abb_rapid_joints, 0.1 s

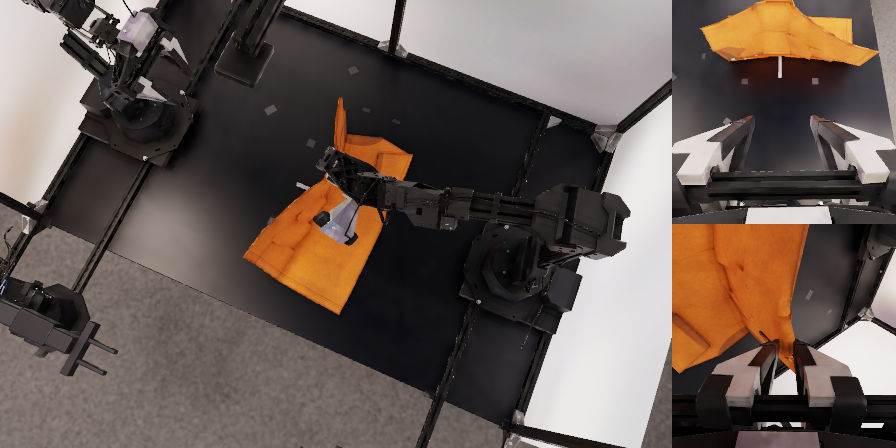R joints 9 -6 24 -34 42 -54, 4 -28 208, 27 59 -76, 2 79 62, 12. L joints -14 -62 37 10 72 -13, -3 282 330, 0 -70 -71, -100 0 1, 55. Camera -354 -192 1281, 23 10 -97, 40 -91 0
T_ROB_R: MoveAbsJ [9.3,-5.6,24.0,-33.8,41.9,-53.8], vmax, fine, tool0;
T_ROB_R: g_MoveTo 11.6;
T_ROB_L: MoveAbsJ [-13.8,-62.3,36.5,9.9,72.2,-13.0], vmax, fine, tool0;
T_ROB_L: g_MoveTo 55.0;

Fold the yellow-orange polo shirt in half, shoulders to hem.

T_ROB_R: MoveAbsJ [11.3,-13.3,35.6,-38.9,38.5,-47.5], vmax, fine, tool0;
T_ROB_R: g_MoveTo 0.0;
T_ROB_L: g_MoveTo 55.1;
